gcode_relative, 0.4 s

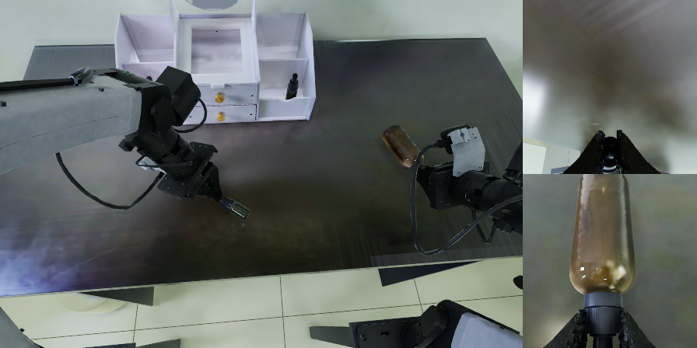R 283 -357 64, 65 13 -75, 19 -98 -1, 22. L 271 43 44, -25 -46 -85, 83 -55 5, 10. Camera 54 -1 567, 44 -8 -90, -8 -100 5

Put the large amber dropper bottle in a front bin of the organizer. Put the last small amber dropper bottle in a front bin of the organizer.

T1 G91 G1 X-7.2 Y51.5 Z56.5 A-0.7 B8.7 C-18.5 S0.0
T2 G91 G1 X49.2 Y31.8 Z17.8 A3.5 B-19.5 C-13.4 S0.0
